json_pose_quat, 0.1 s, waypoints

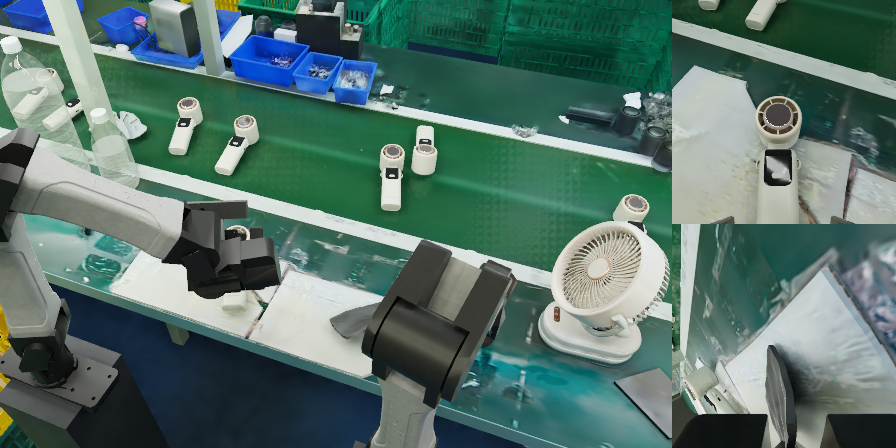R 243 -189 44, 33 67 -66, -50 -47 -73, 5. L 233 74 72, 74 32 -60, 40 -92 0, 74. Camera -269 -307 811, 66 25 -71, 35 -94 0
{"right": {"position": [0.243, -0.189, 0.044], "rotation": [0.411, -0.855, 0.313, -0.046], "gripper": 0.005}, "left": {"position": [0.233, 0.074, 0.072], "rotation": [0.091, -0.874, -0.183, -0.440], "gripper": 0.074}}

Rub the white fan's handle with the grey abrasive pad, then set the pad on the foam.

{"right": {"position": [0.276, -0.197, 0.060], "rotation": [0.423, -0.855, 0.273, -0.127], "gripper": 0.000}, "left": {"position": [0.229, 0.081, 0.081], "rotation": [0.099, -0.872, -0.180, -0.445]}}
